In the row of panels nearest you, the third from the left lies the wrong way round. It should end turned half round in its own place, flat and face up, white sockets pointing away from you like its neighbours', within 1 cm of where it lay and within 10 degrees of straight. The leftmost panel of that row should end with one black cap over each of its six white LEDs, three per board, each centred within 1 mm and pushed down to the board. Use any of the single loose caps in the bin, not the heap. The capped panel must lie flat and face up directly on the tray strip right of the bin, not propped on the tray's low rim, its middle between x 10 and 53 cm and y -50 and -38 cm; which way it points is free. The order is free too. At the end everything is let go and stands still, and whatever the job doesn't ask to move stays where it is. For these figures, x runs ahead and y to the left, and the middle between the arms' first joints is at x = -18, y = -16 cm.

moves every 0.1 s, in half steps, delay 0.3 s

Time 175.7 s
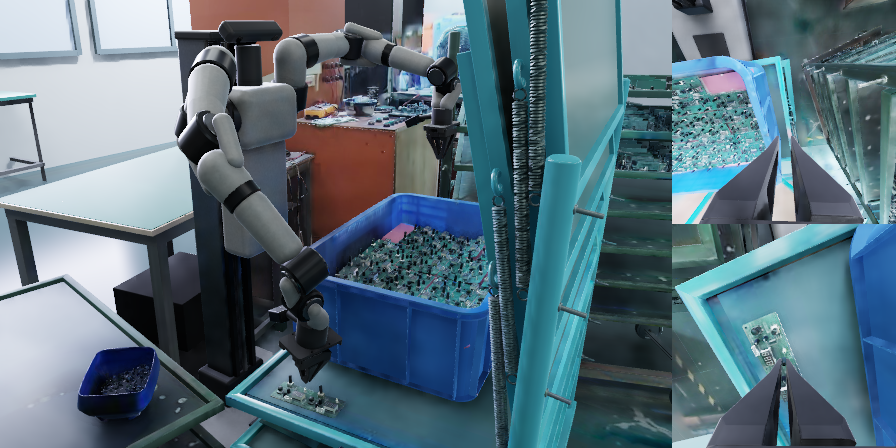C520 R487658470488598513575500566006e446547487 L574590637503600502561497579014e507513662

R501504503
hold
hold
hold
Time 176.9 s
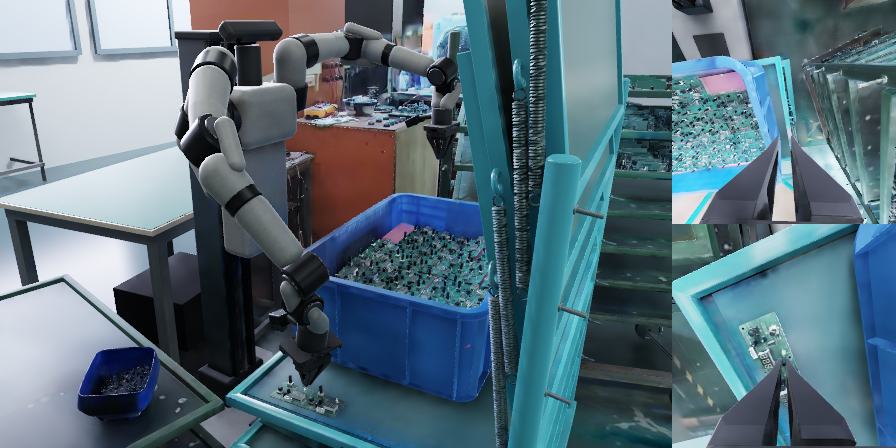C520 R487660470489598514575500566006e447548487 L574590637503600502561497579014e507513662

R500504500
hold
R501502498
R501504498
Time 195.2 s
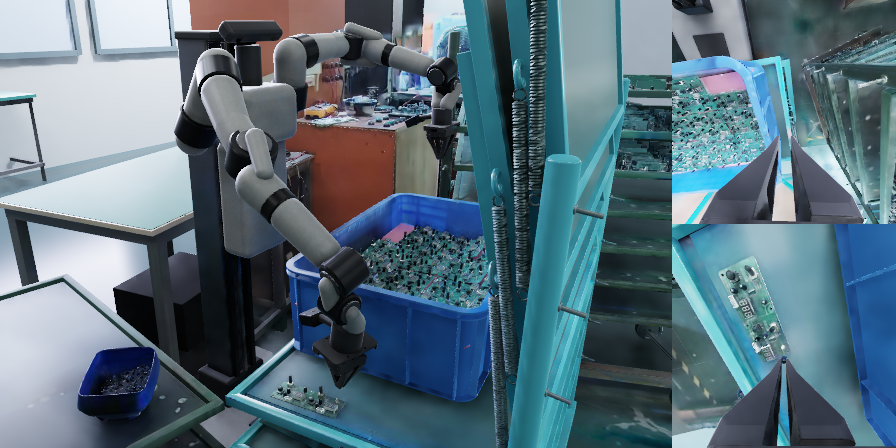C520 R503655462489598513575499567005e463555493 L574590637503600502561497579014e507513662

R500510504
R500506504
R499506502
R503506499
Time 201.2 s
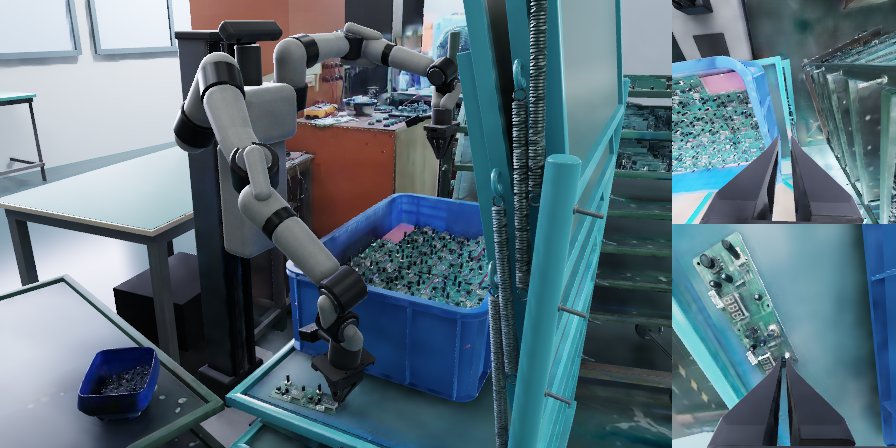C520 R502664463489598514575499567005e464561494 L574590637503600502561497579014e507513662

R505492485
R506500487
R505504494
R501510498
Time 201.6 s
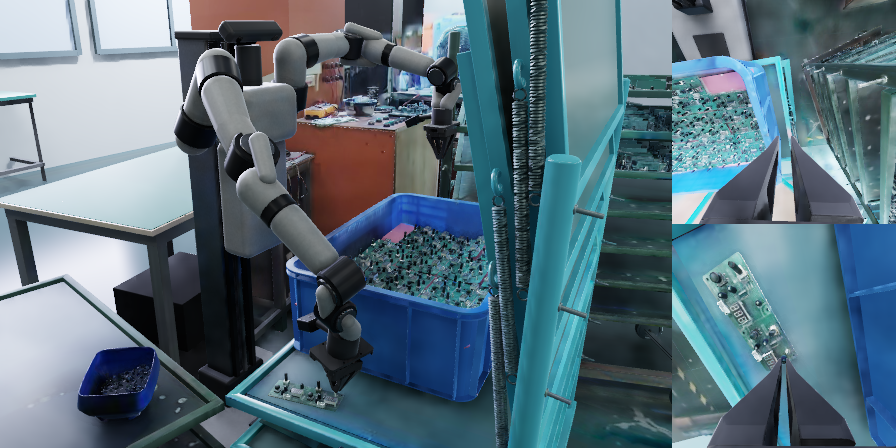C520 R501660465489598515575498566005e463557494 L574590637503600502561497579014e507513662

R498508499
hold
hold
hold
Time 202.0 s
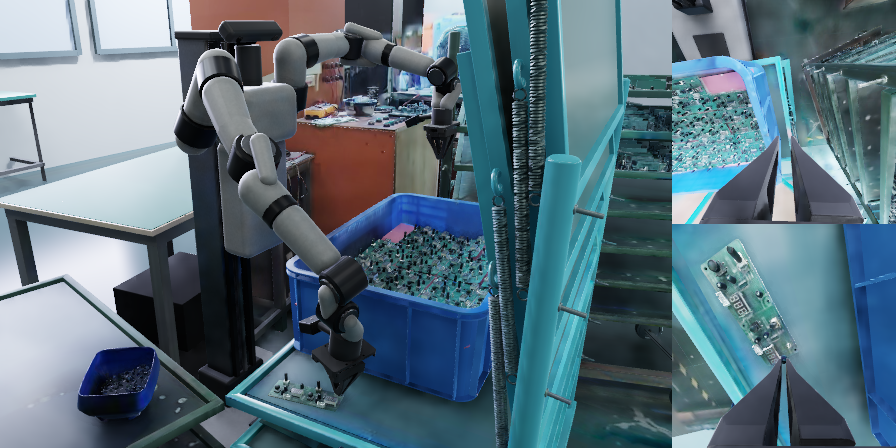C520 R502660464489599513575499566005e464557494 L574590637503600502561497579014e507513662

R498494504
R498488510
R499486502
R503484493
R498492495
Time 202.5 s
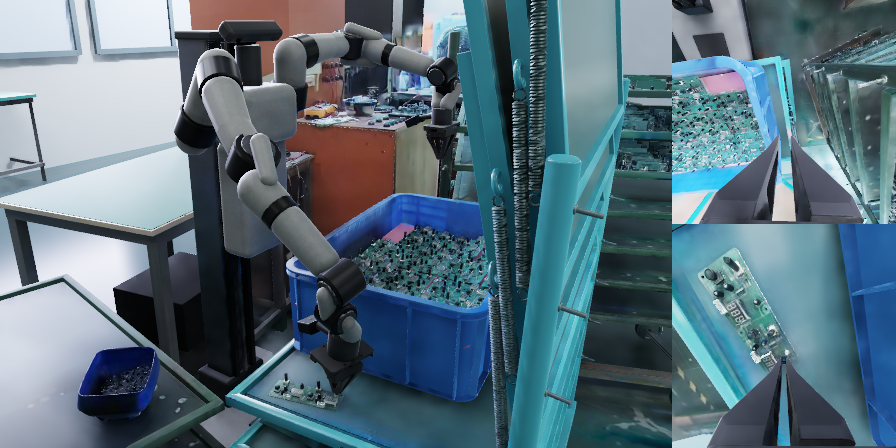C520 R501661466489598515575498566005e463557494 L574590637503600502561497579014e507513662

R498494499
R500494500
R501498494
R500502491
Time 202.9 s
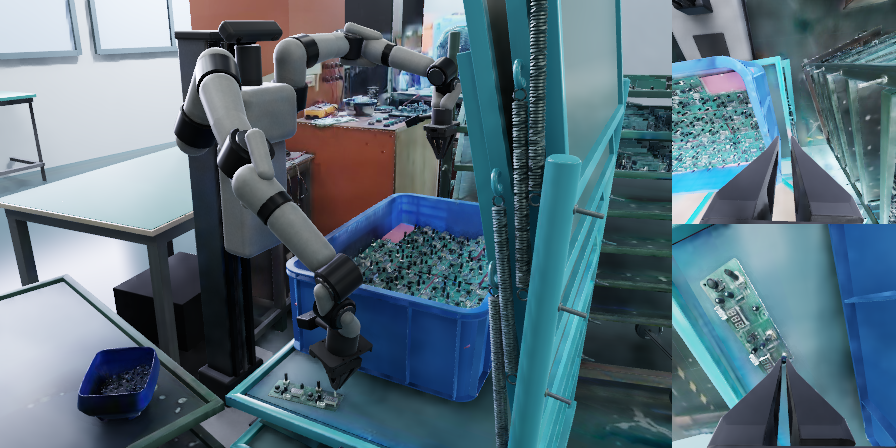C520 R501660467489598515575498566005e461555493 L574590637503600502561497579014e507513662

R503502495
R503504493
R503506495
R503506499
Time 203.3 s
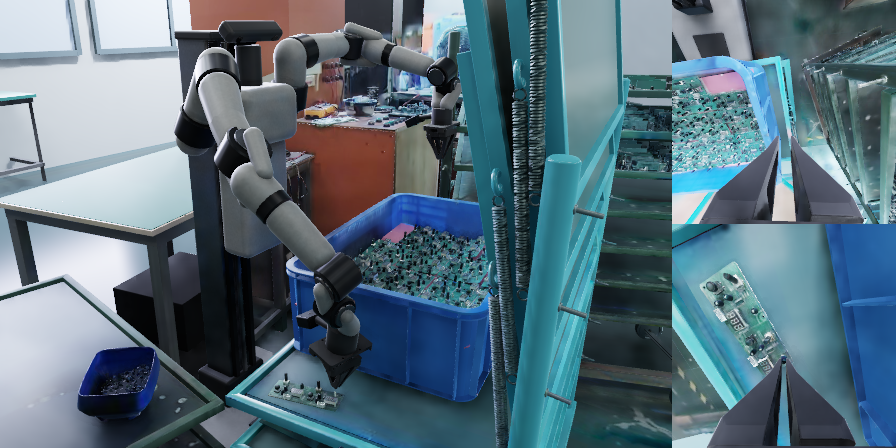C520 R501660468489598514575499566005e460554492 L574590637503600502561497579014e507513662

R503504499
R504500500
R503500499
R502500496
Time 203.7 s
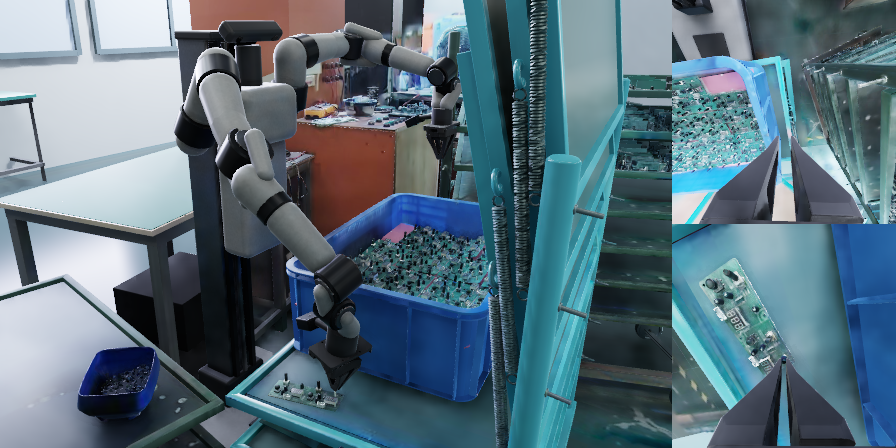C520 R501661467489598513575499566005e460555493 L574590637503600502561497579014e507513662

R502500496
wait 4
R503502499
R502504496
R501506498
R499506502
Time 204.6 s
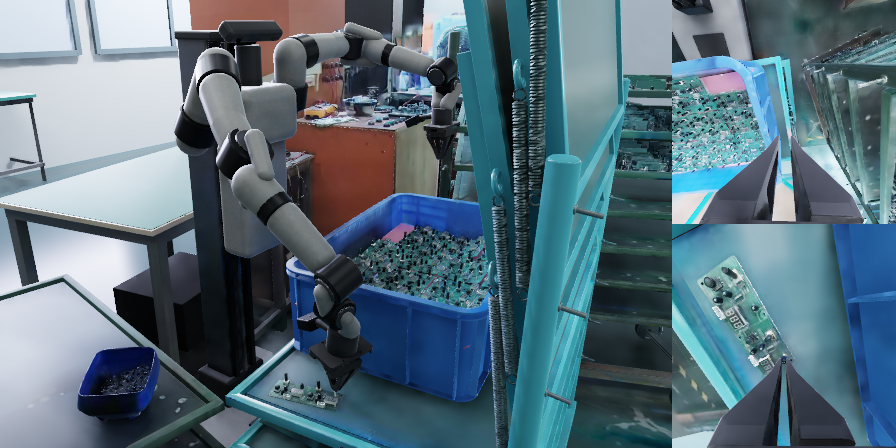C520 R501661467490599513575499566005e460555493 L574590637503600502561497579014e507513662

R500504504
hold
R499502502
R499504502
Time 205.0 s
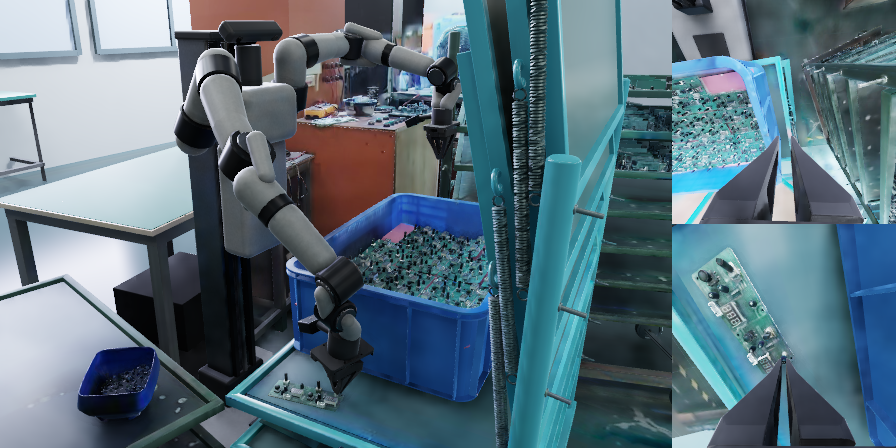C520 R502662466490599513575499566005e461556493 L574590637503600502561497579014e507513662

R499504502
R499506502
R499508502
R500500500
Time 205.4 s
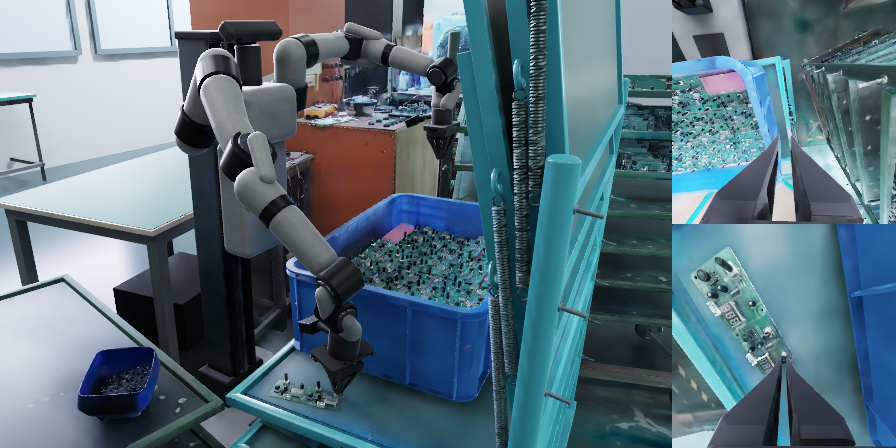C520 R502662466490599513575499566005e462556493 L574590637503600502561497579014e507513662

hold
hold
hold
R500496500
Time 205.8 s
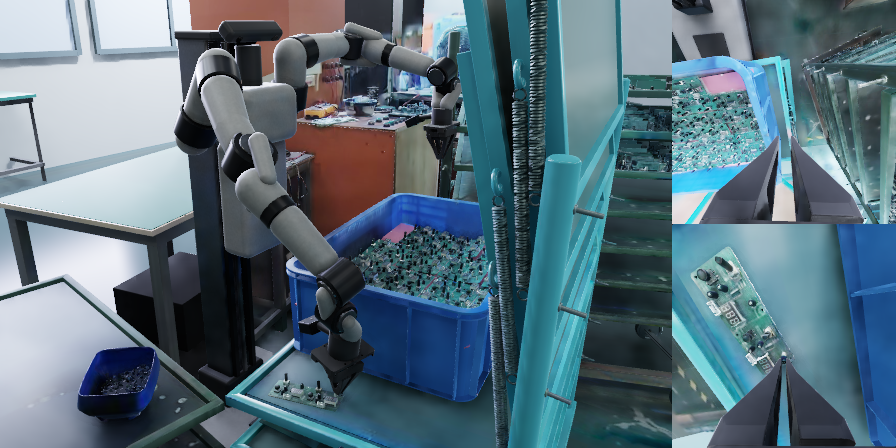C520 R502662466490599513575499566005e462557494 L574590637503600502561497579014e507513662

R500490500
R501486498
R500486496
R497488496
R491492500
R493496497
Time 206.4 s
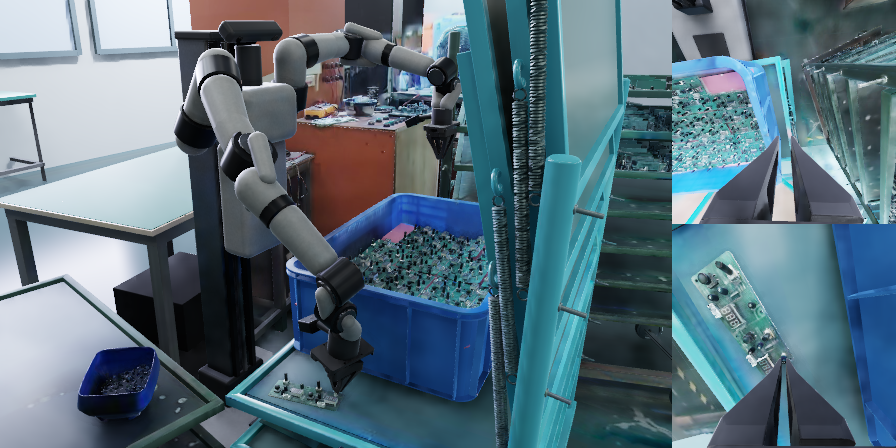C520 R502661467490599514575498566005e462556493 L574590637503600502561497579014e507513662

R497498492
R500500491
R501504494
R503504495
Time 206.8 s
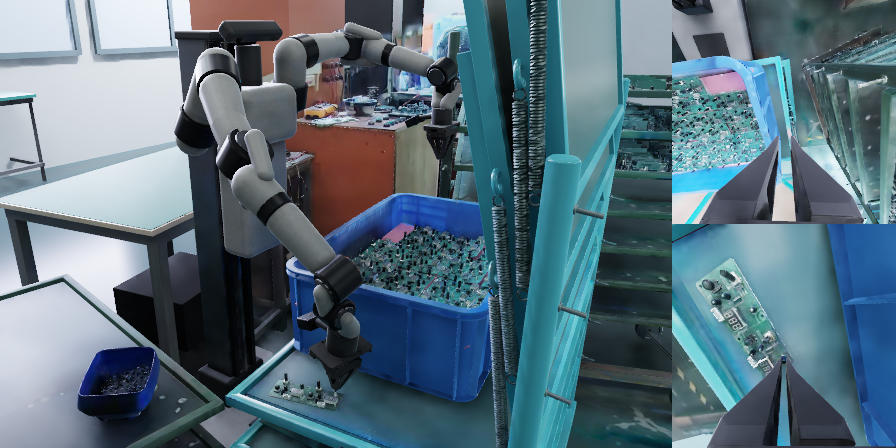C520 R501661468490598514575498566005e460555493 L574590637503600502561497579014e507513662

hold
hold
hold
hold
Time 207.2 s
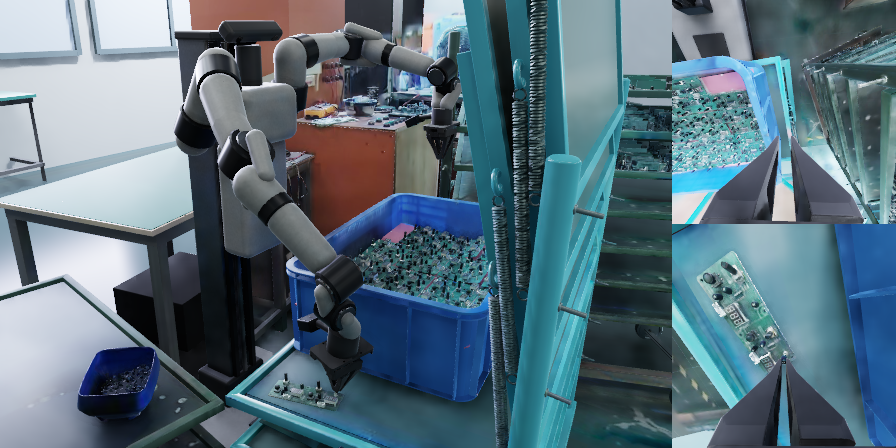C520 R501661467490599513575499566005e461555493 L574590637503600502561497579014e507513662

hold
R500502500
hold
R501504503
R502504501
R500504500
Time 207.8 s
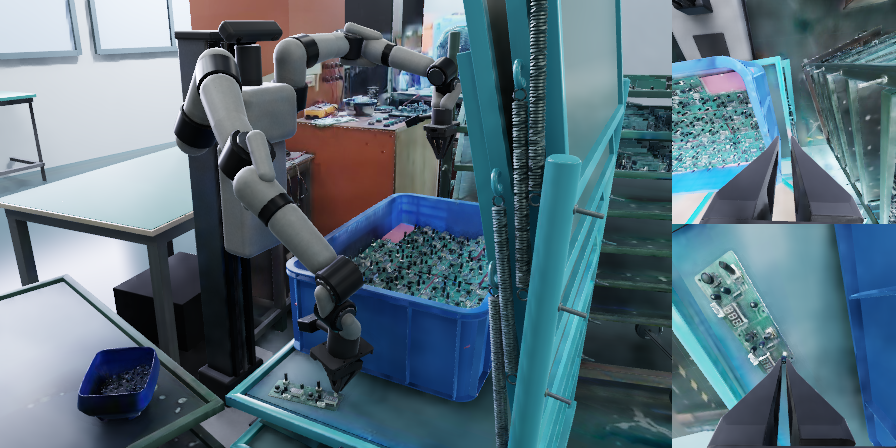C520 R501661467490599513575499566005e461556493 L574590637503600502561497579014e507513662

R500504500
R497506501
R499506502
R499506502
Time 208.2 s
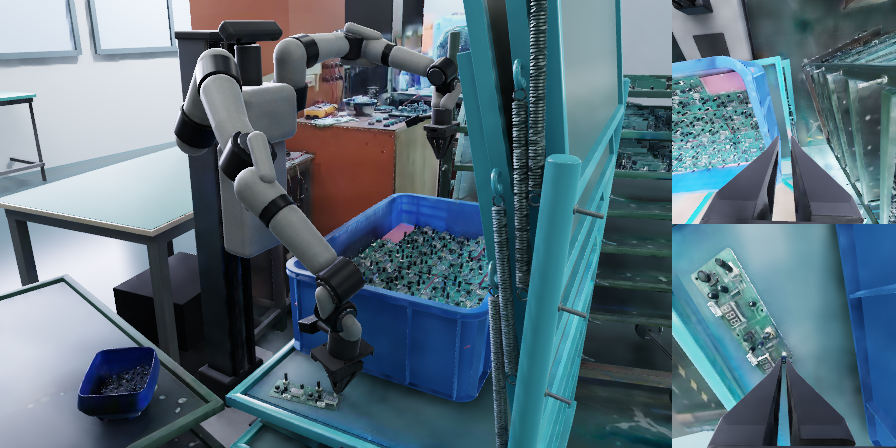C520 R502662467490599513575499566005e462556493 L574590637503600502561497579014e507513662

R498506504
R499506502
R499508502
R499506502
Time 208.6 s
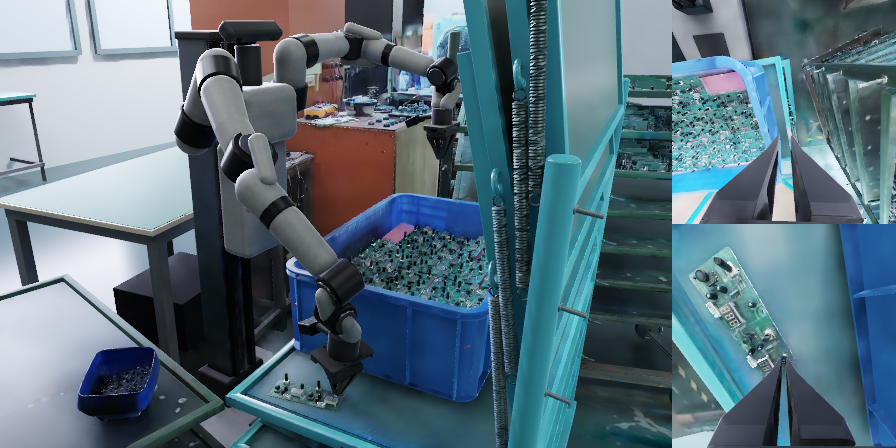C520 R501663467490599513575499566005e462557494 L574590637503600502561497579014e507513662

hold
hold
hold
R500502500
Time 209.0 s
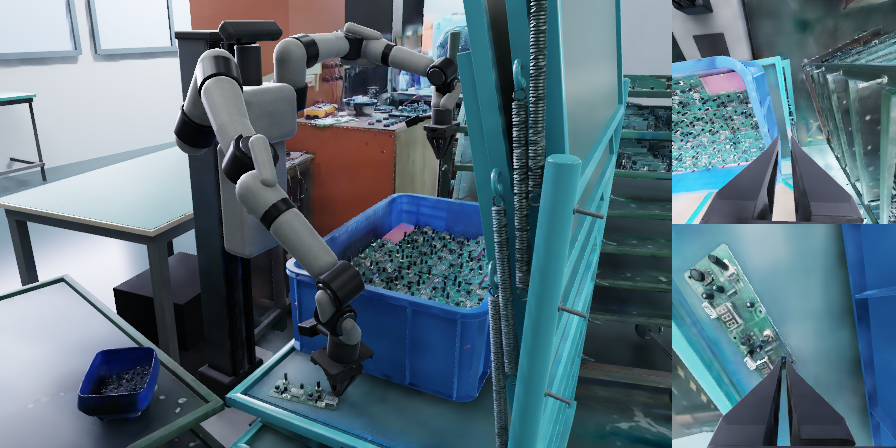C520 R501664467490599513575499566005e462557494 L574590637503600502561497579014e507513662

R500504500
R500506500
R499506502
R499508502
R499510502
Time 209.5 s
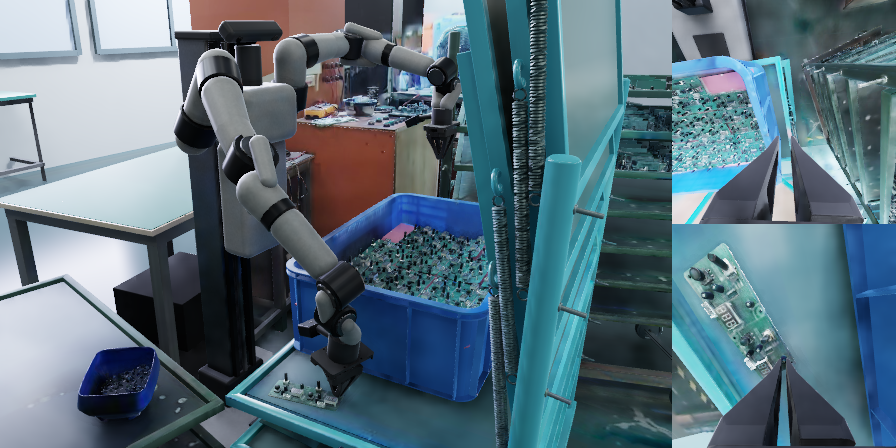C520 R501664467490599513575499566005e463558494 L574590637503600502561497579014e507513662

R499512502
R499512502
R499514502
R500500500
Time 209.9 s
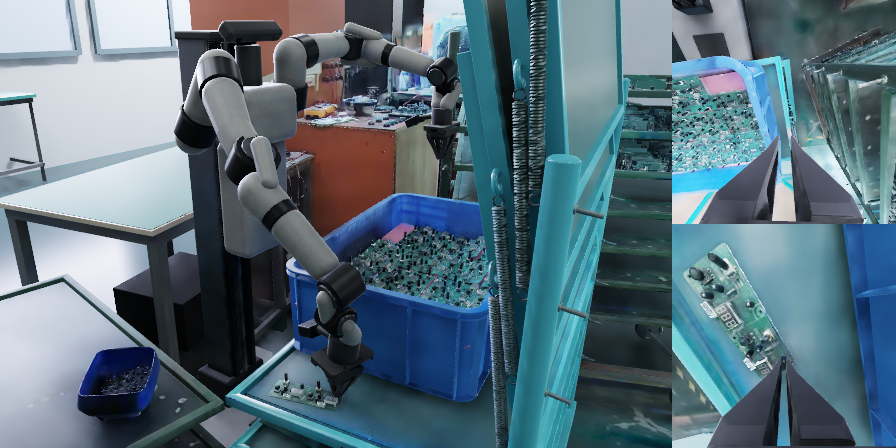C520 R501664467490599514575499566005e463558494 L574590637503600502561497579014e507513662

hold
hold
hold
hold
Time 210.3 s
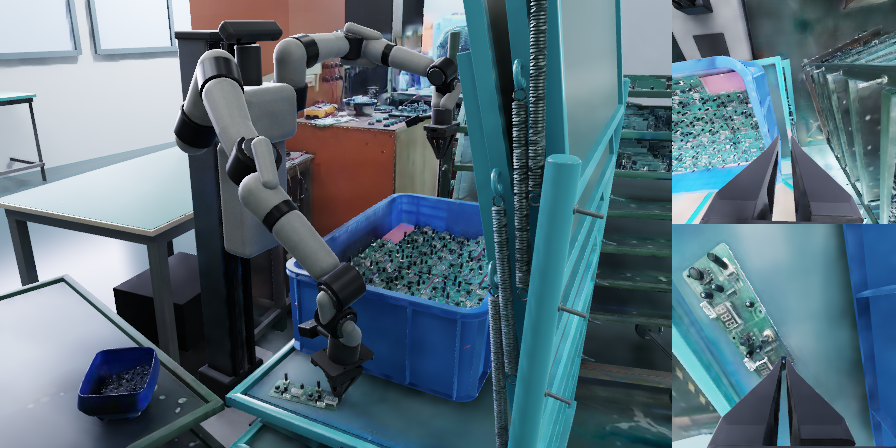C520 R501664467490598514575498566005e464558495 L574590637503600502561497579014e507513662

R499502497500500500514
R499502497500498500506
hold
hold
hold
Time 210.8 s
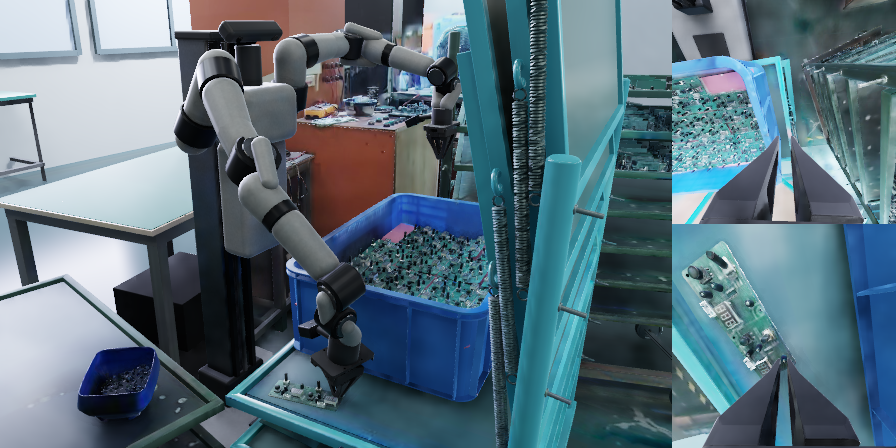C520 R502664466490599514575498566011e464558495 L574590637503600502561497579014e507513662

hold
hold
R500490500
R500482500
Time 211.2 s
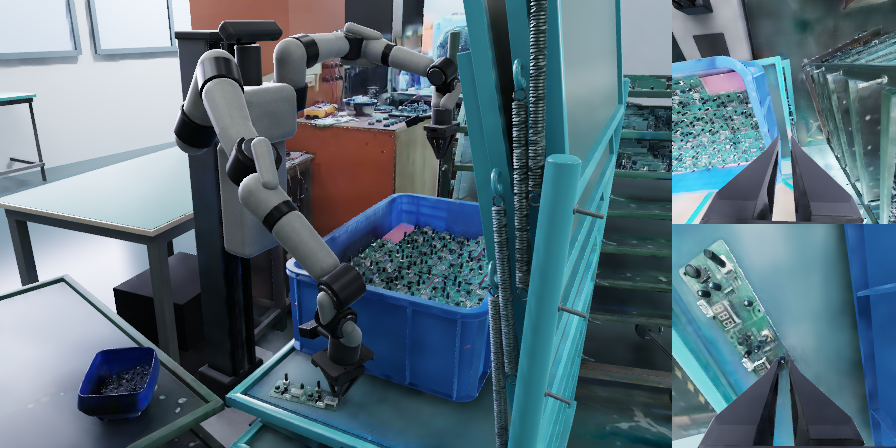C520 R502664466490599514575498566011e464559495 L574590637503600502561497579014e507513662

R497458496
R502434492
R484432468496502500530
R461442451494502499530
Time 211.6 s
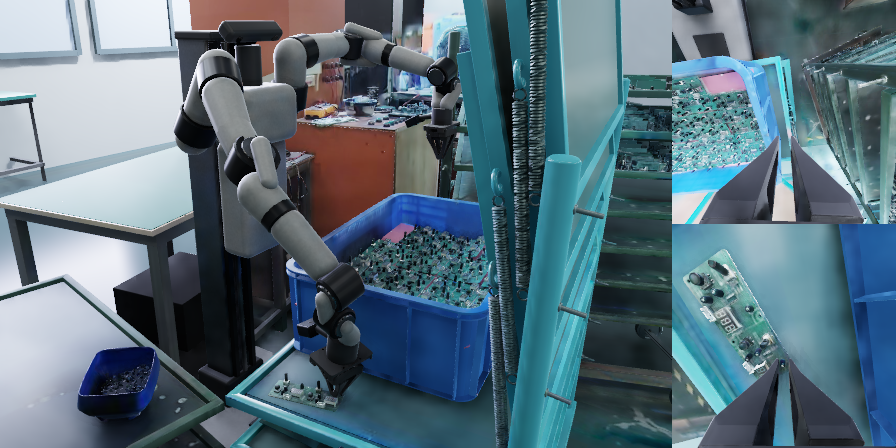C520 R501663468490598516575497566011e462557494 L574590637503600502561497579014e507513662

R442452449496502500518
R441452452
R469466472
R490484489
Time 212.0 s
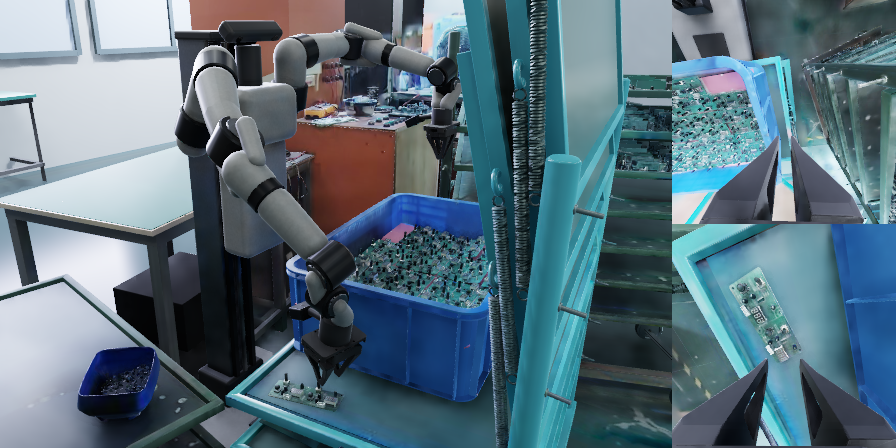C520 R496652463489598514575499566038e456549490 L574590637503600502561497579014e507513662

R503498504
R505498504
R504498502
hold
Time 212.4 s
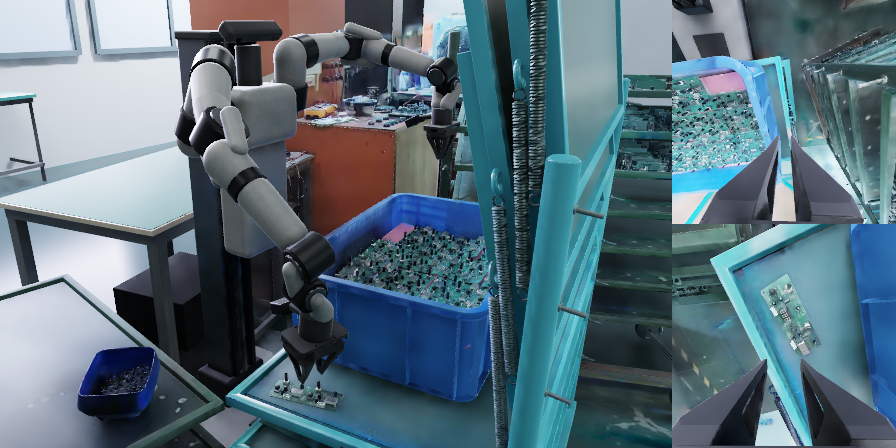C520 R490647458490599513576499565039e451544488 L574590637503600502561497579014e507513662

R504498502
hold
hold
hold
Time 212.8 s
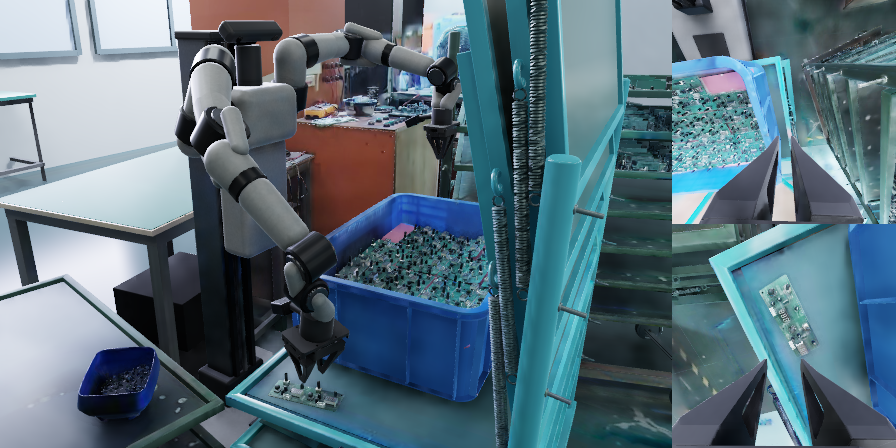C520 R490647458490599514576499565039e451545488 L574590637503600502561497579014e507513662

hold
hold
hold
hold
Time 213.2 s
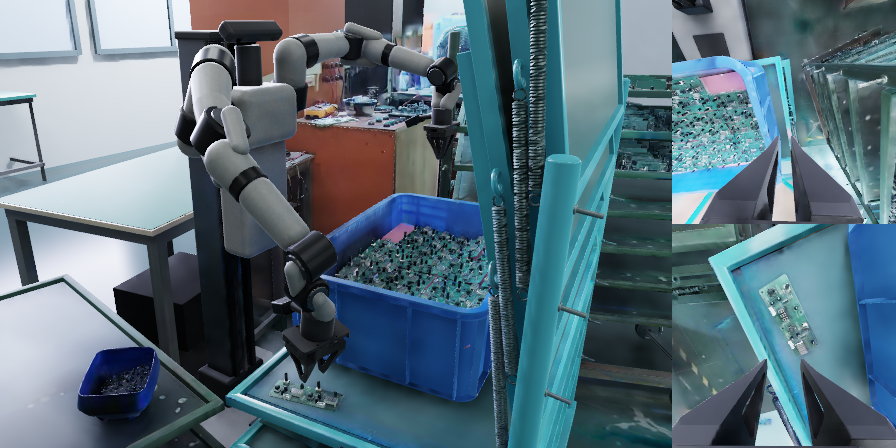C520 R490647458490599513576499565039e451544488 L574590637503600502561497579014e507513662

hold
hold
hold
hold
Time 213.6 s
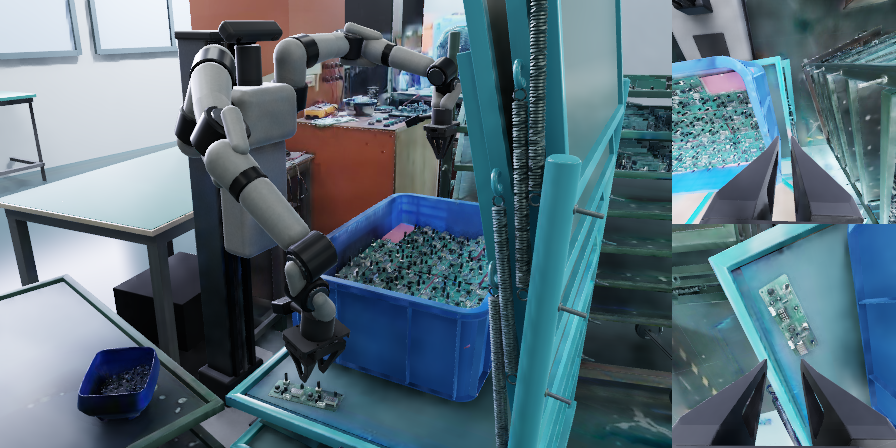C520 R490647458490599513576499565039e451544488 L574590637503600502561497579014e507513662

hold
hold
hold
hold
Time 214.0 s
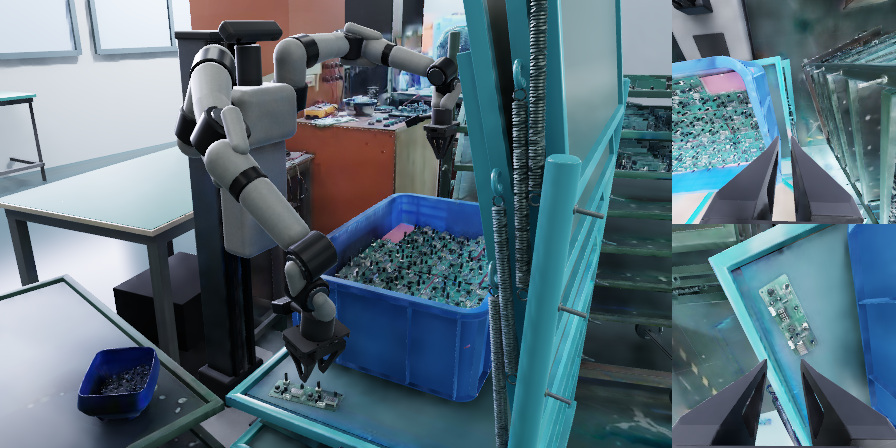C520 R490647458490599513576499565039e451544488 L574590637503600502561497579014e507513662

done
